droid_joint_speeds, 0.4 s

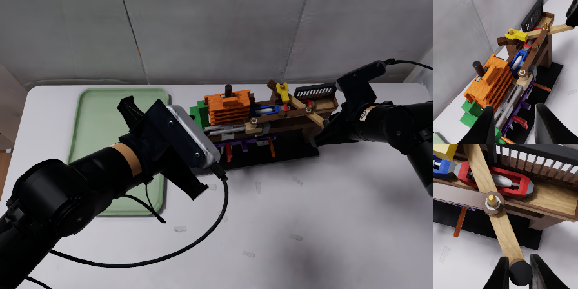R joints 10 87 -76 5 52 -16, 386 -219 258, 47 19 -86, 41 -91 2, 13. L joints -40 75 -80 -1 41 15, 299 41 407, 62 -58 -53, -75 -63 -18, 27. Camera 67 12 864, 41 -1 -91, -1 -100 0

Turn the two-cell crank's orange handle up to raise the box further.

[-0.04, 0.03, -0.03, 0.02, 0.01, -0.04, 1.00, 0.00, 0.00, 0.00, 0.00, 0.00, 0.00, 0.73]
